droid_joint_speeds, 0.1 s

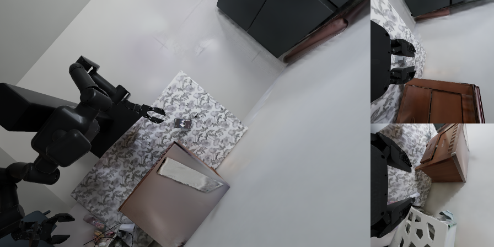R joints 49 -30 -87 -146 -50 63 53, 268 -452 434, 75 29 -59, 36 -93 1, 82. L joints 62 13 7 -132 17 -14 18, 274 355 246, 93 28 -22, 29 -96 -1, 30. Camera 463 351 1589, -3 5 -100, 81 59 0

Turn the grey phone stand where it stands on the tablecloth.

[0.00, 0.00, 0.00, 0.00, 0.00, 0.00, 0.00, 0.00, -0.13, 0.25, -0.29, 0.17, -0.07, -0.11, 0.59, 0.63]
